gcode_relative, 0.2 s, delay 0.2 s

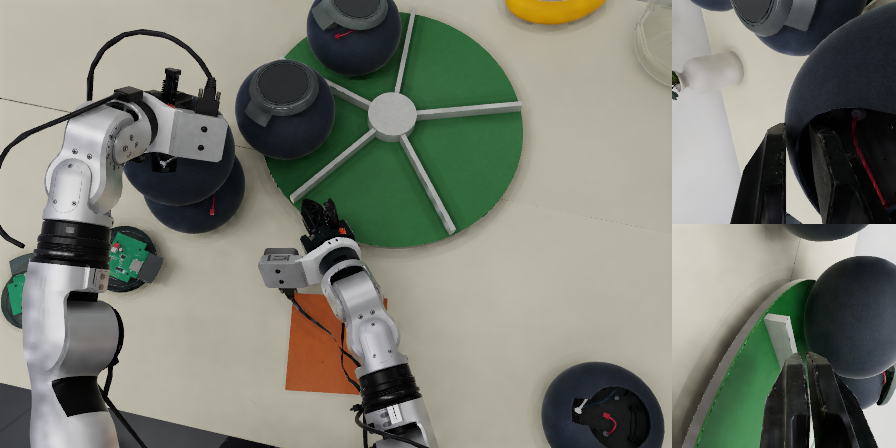R 417 73 70, 73 53 -44, 37 24 90, 0. L 466 227 197, 65 -10 -75, -75 9 -66, 11. Camera 140 -23 842, 32 7 -95, 21 -98 0

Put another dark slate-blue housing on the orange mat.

T2 G91 G1 X-0.1 Y1.2 Z16.1 A-0.1 B0.2 C0.3 S0.0
